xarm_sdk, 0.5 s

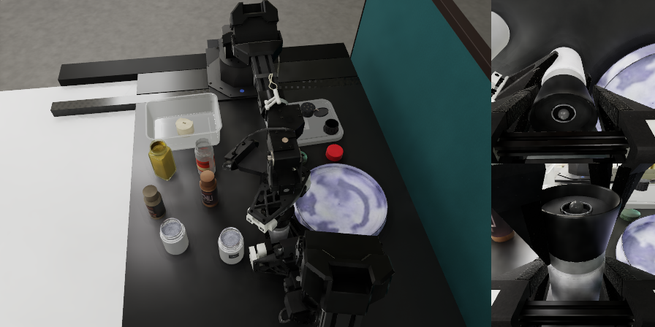R 17 -74 46, -10 99 -12, 99 10 1, 48. L 17 -79 87, 0 2 -100, 73 69 1, 58. Camera -98 -466 815, 7 59 -81, 99 -12 0
right.set_servo_cartesian([17.5, -74.3, 45.6, 177.3, -83.2, 98.7])
right.set_gripper_position(689)
left.set_servo_cartesian([17.2, -79.3, 86.8, 179.2, -0.8, 133.3])
left.set_gripper_position(836)

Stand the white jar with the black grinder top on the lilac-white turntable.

right.set_servo_cartesian([19.3, -74.2, 45.6, 177.3, -83.2, 98.2])
right.set_gripper_position(541)
left.set_servo_cartesian([-4.9, -59.6, 130.4, 180.2, -0.3, 133.1])
left.set_gripper_position(850)
